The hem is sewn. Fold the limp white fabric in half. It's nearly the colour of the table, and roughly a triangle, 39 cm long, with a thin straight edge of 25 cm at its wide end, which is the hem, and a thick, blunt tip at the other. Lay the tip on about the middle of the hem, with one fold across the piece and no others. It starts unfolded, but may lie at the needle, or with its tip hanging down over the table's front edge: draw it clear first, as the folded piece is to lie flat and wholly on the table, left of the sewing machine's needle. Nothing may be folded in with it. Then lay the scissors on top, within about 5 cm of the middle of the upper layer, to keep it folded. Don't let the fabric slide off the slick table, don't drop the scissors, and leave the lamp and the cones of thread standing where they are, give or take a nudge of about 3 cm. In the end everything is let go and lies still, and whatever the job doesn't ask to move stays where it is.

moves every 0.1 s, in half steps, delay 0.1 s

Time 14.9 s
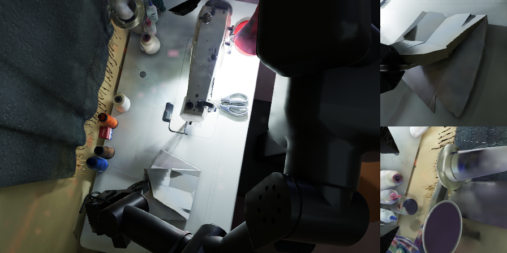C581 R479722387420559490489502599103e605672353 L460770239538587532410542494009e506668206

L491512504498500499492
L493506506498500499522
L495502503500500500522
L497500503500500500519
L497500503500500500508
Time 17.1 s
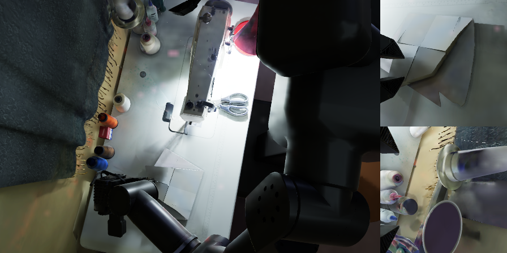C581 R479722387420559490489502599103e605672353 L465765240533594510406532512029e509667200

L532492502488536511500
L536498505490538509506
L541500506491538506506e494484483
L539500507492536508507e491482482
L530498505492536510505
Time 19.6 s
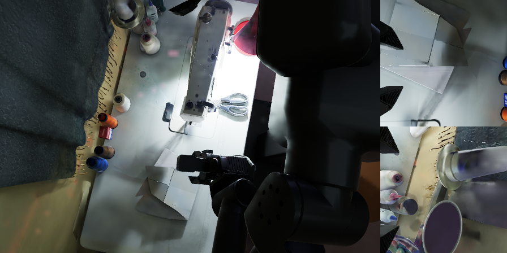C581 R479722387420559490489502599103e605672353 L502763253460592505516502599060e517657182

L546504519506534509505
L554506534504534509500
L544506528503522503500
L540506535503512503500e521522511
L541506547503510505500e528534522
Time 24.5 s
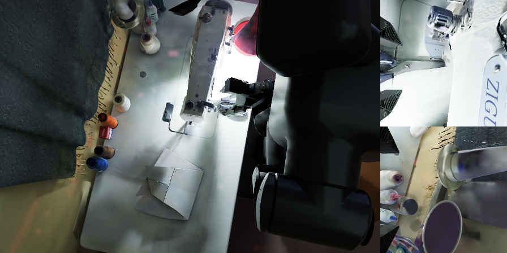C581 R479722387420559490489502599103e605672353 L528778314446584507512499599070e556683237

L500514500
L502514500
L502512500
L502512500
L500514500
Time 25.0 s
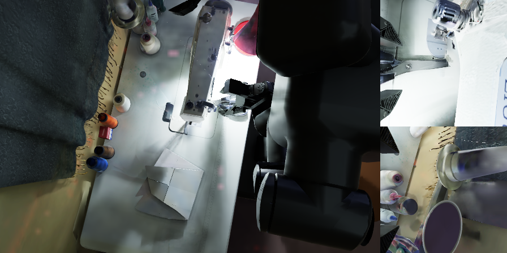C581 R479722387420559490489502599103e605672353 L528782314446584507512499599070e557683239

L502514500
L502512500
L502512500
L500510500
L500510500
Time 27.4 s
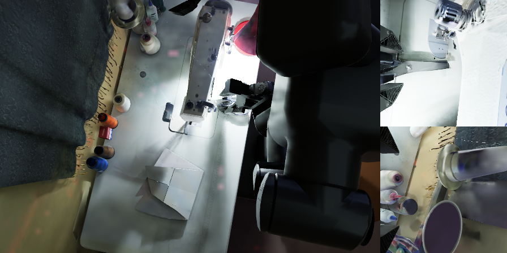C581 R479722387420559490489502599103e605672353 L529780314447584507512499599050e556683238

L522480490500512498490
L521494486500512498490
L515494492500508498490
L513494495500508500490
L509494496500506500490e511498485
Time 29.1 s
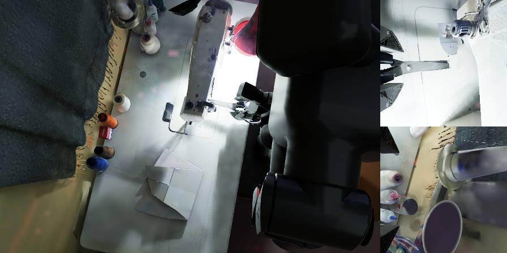C581 R479722387420559490489502599103e605672353 L542774307455587518536500593050e554682220

L523494453499522494490
L505496447500512498490e494482442
L496494437500510500490e496478435
L498496418498508499490
L497498447
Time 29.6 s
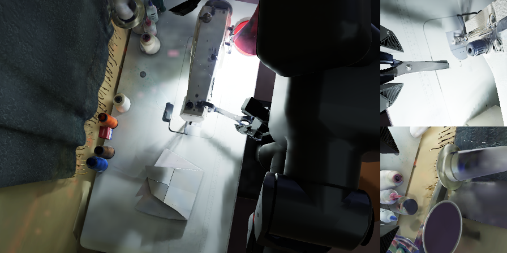C581 R479722387420559490489502599103e605672353 L545772294461589524550499587050e550678205

L490498451
L483494442500502502490
L478496423499504502490
L486498452
L476498454500500502490
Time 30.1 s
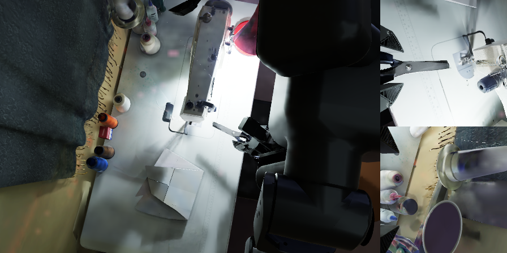C581 R479722387420559490489502599103e605672353 L543771279461589524552500585050e546672192

L467494451503498503490
L458496430501498506490e494460450
L470496456e502474467
L470498456500496502490
L462494456503496503490
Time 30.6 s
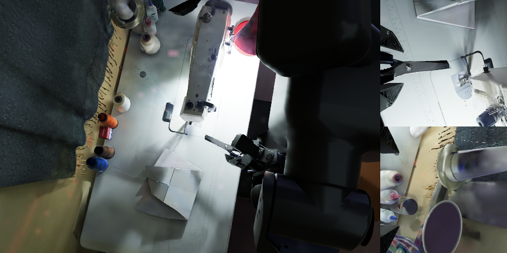C581 R479722387420559490489502599103e605672353 L535770268459588526551499586050e544664183

L446496439501494506490
L465498461
L460496465501496504490
L451494461503494503490
L435496446501494506490
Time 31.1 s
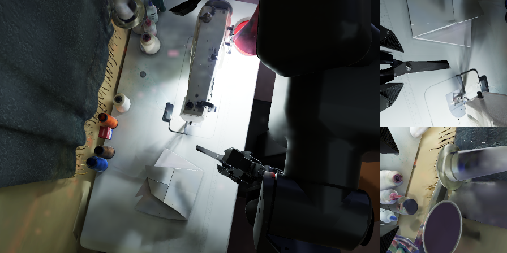C581 R479722387420559490489502599103e605672353 L525769257456586525548499588050e541659177

L458496465
L455498470499496504490
L445498469500492502490e497482486
L426496461501492504490e494478483
L458496471
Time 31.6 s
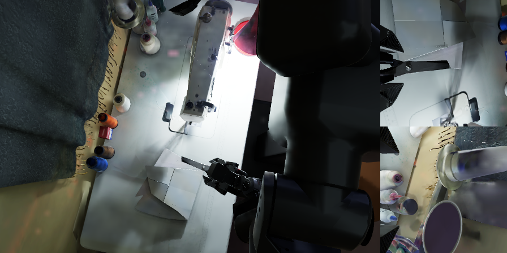C581 R479722387420559490489502599103e605672353 L511768248452585524544499590050e538654173

L459498475500496502490
L445498477500492502490
L420496471499492504490
L446496483
L446498481500494502490
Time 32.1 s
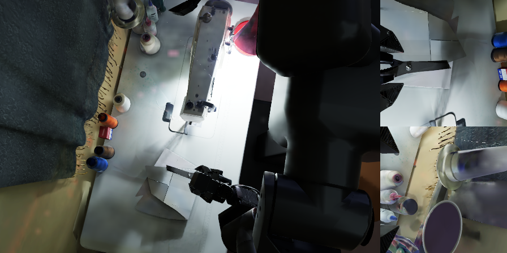C581 R479722387420559490489502599103e605672353 L499768243450584522539500592050e535651172

L442500482500492500490
L429498479499494502490
L443496488500496502490
L455504487
L465512490499496502490
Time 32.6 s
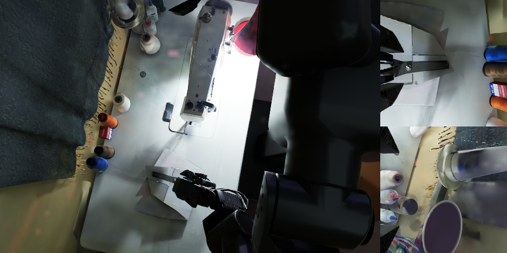C581 R479722387420559490489502599103e605672353 L488769239450584520535499594050e532650171

L469514491
L477510498
L479508497
L483506498500498500490
L483506498
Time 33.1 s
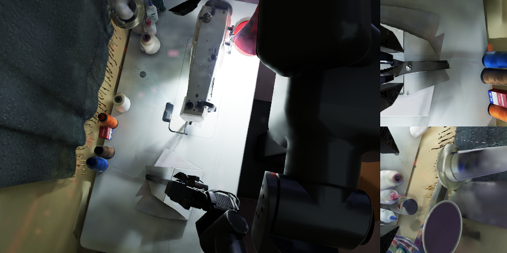C581 R479722387420559490489502599103e605672353 L483771237449584518534500594050e531651173

L483506498
L485506498500498502490
L487504499
L492502500
L494500501
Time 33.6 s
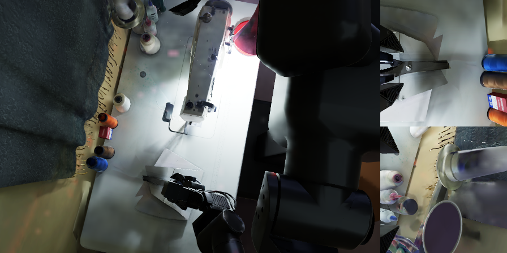C581 R479722387420559490489502599103e605672353 L481773237449584518533500594050e531652173

L494498501
L494498501
L496498501
L496498501
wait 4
L500506500
L500512500
L500514500
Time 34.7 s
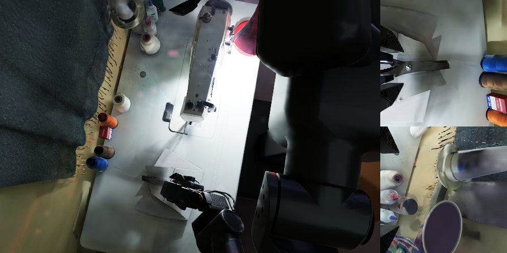C581 R479722387420559490489502599103e605672353 L480774237449584518532500595050e531653174

L500512502
L500510502
L500510500
L500510500
L502512500
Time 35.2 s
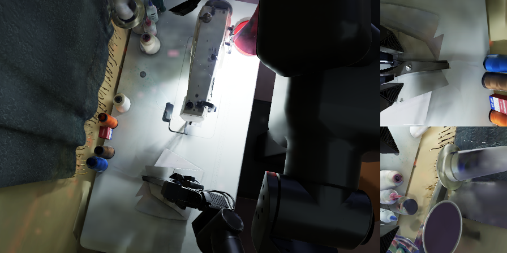C581 R479722387420559490489502599103e605672353 L480776237449584518532500595050e531655175

L502512501
L502512500
L500500500
L500500500
hold
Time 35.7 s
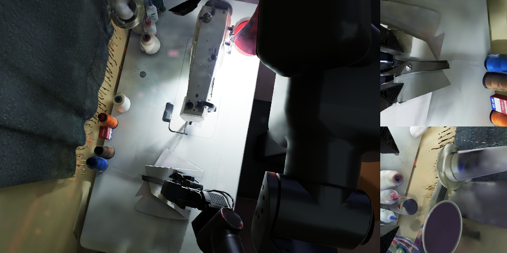C581 R479722387420559490489502599103e605672353 L479777237448584518532500595049e531656176

L501504498
L504502499500500500517
L504502499500500500517
L503502497500500500515
L504504499500500500507
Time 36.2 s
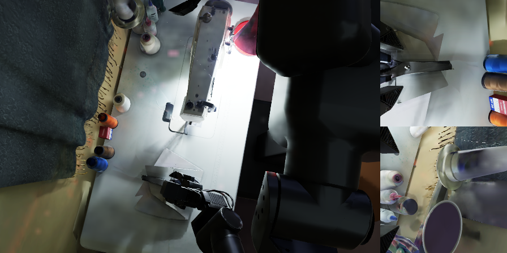C581 R479722387420559490489502599103e605672353 L479777237448583518532499595063e531656176

L504502499
hold
hold
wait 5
L500476500
L500450500
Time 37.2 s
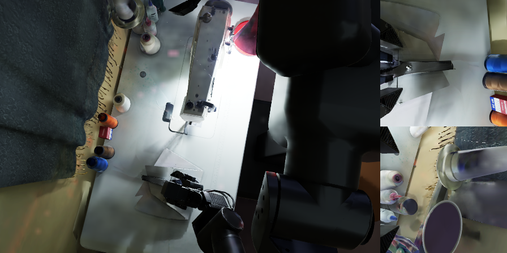C581 R479722387420559490489502599103e605672353 L479777237448583518532499595065e531655175

L500430485
L501418473
L502424450
L505430437
L508436426
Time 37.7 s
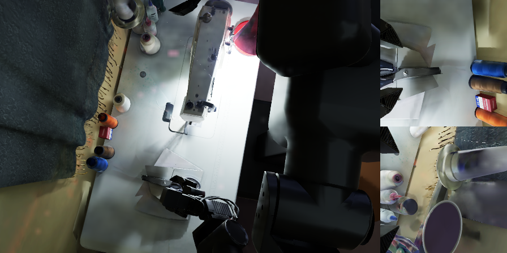C581 R479722387420559490489502599103e605672353 L480758230448583519532499595065e529639166

L509438428
L507466453
L505490480
hold
hold
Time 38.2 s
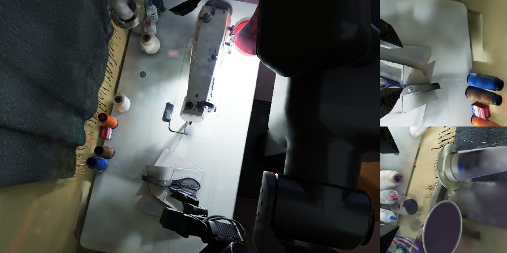C581 R479722387420559490489502599103e605672353 L481750221448583518532500595065e528627162

hold
hold
hold
hold
hold
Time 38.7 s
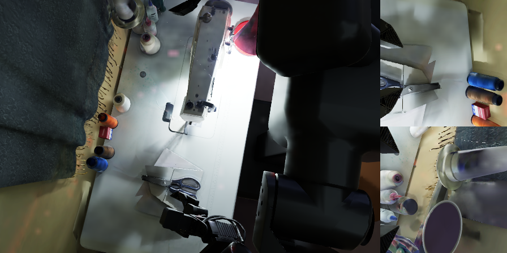C581 R479722387420559490489502599103e605672353 L481750221448583518532500595065e528627162

hold
hold
hold
hold
hold
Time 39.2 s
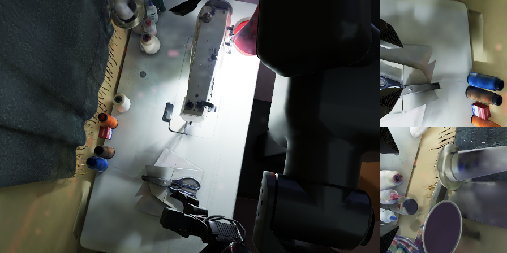C581 R479722387420559490489502599103e605672353 L481750221448583518532500595065e528627162

hold
hold
hold
hold
hold
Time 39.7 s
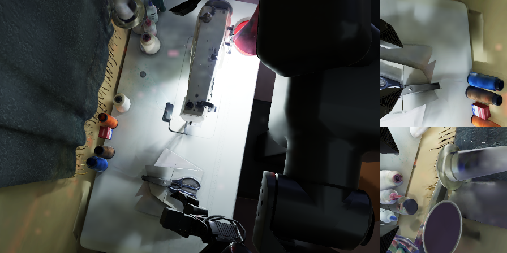C581 R479722387420559490489502599103e605672353 L481750221448583518532500595065e528627162

done
